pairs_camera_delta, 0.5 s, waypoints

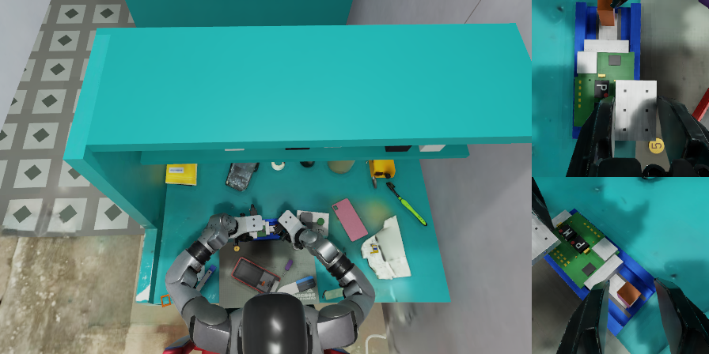R 43 154 1144, -56 -20 80, 66 -69 30, 32. L -47 182 1131, 49 32 81, 6 92 -40, 29. Camera 1188, 1 -39 -92

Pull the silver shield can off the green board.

R: position x=+0 y=+0 z=+0 grip=+1 | L: position x=+7 y=+47 z=+15 rotation rx=+0.2 ry=+1.3 rz=+0.0 grip=-15
